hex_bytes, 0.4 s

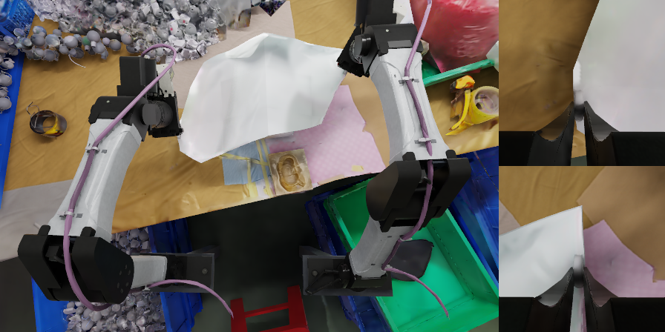R 223 639 392, 18 84 51, 87 10 -48, 9. L -209 665 241, 7 92 38, 99 -9 4, 9. Camera 780, -4 98 21, 100 4 0

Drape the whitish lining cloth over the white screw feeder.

71C7A091B97A650894FFF7368939C863A7B9753FFF
